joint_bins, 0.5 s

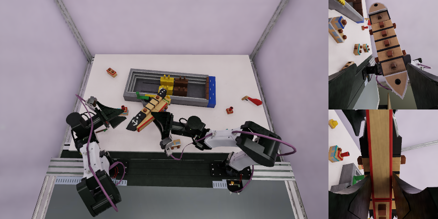R joints 60 86 28 64 -22 -78, 185 76 217, 14 99 9, 15 -11 98, 31. L joints 30 42 13 25 81 -78, 201 222 209, 64 -77 -3, -10 -12 99, 85. Camera -168 6 935, 48 2 -88, 2 -100 -2

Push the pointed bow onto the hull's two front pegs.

159 129 132 127 192 164 0 128 129 128 129 128 128 250
